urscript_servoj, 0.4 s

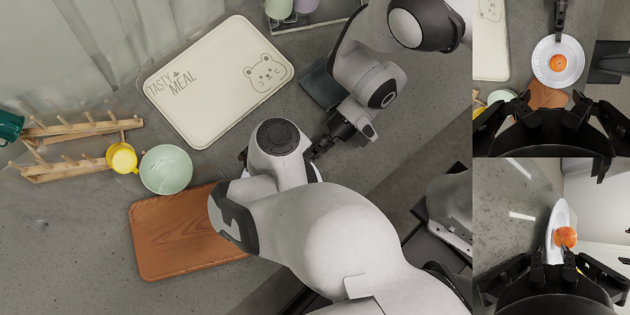R joints -7 54 -2 -134 86 114 37, 322 -110 41, 1 91 -41, 0 41 91, 36. L joints -33 4 2 -156 1 161 11, 341 46 215, 1 0 -100, -100 -2 -1, 85. Camera 221 244 1208, 20 -19 -96, -69 -72 0
servoj([-0.1150, 0.9341, -0.0312, -2.3376, 1.5078, 1.9818, 0.6386]) # right
rq_move(146) # right
servoj([-0.5774, 0.0770, 0.0286, -2.7287, 0.0233, 2.8110, 0.1946]) # left
rq_move(0) # left

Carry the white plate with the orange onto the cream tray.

servoj([-0.0955, 0.9317, -0.0249, -2.3391, 1.5168, 2.0111, 0.6429]) # right
servoj([-0.4540, -0.2615, 0.1165, -2.8325, 0.0644, 2.5670, 0.3907]) # left
